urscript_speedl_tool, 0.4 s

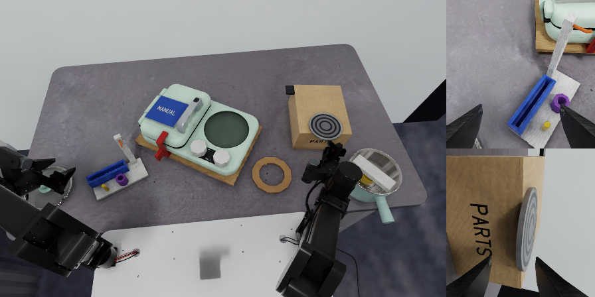R 331 750 432, 13 26 96, 4 -96 26, 40. L -463 666 327, 31 61 72, 92 0 -40, 71. Camera 865, -1 87 50, 100 1 0

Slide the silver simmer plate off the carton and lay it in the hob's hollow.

speedl(in_tool([0.001, 0.019, 0.079, -0.01, 0.00, -0.02]), a=5) # right
rq_move(139) # right
speedl(in_tool([0.000, 0.000, 0.000, 0.00, 0.00, 0.00]), a=5) # left
rq_move(46) # left
